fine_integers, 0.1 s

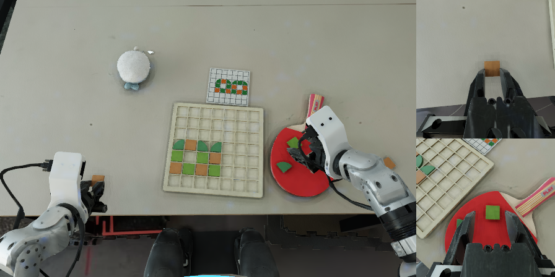R 325 -203 50, 58 41 -70, 57 -82 -1, 47. L 246 237 48, 64 -8 -76, -7 -100 4, 24. Camera 89 3 678, 38 -1 -93, -2 -100 0
32505,-20334,5007,-25756,-8013,-10792,4659,24614,23746,4760,28894,-857,10596,2361

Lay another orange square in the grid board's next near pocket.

32751,-20820,5405,-25854,-7991,-10920,4670,25082,17526,4487,27430,-5644,9161,1124
